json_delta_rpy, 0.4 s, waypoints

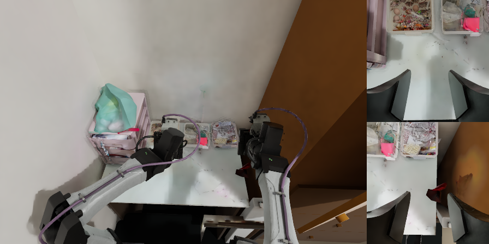R 350 -279 248, 84 -2 -55, 0 -100 3, 59. L 352 36 212, 84 -2 -54, -4 -100 -2, 59. Camera -92 -40 868, 67 3 -74, 4 -100 -1

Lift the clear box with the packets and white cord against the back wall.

{"right": {"position": {"x": -20.5, "y": 5.8, "z": 16.8}, "rotation": {"roll": 1.6, "pitch": -1.7, "yaw": 0.4}, "grip": 0.68}, "left": {"position": {"x": -18.7, "y": 7.8, "z": 11.2}, "rotation": {"roll": -0.6, "pitch": -3.0, "yaw": 2.1}, "grip": 0.69}}
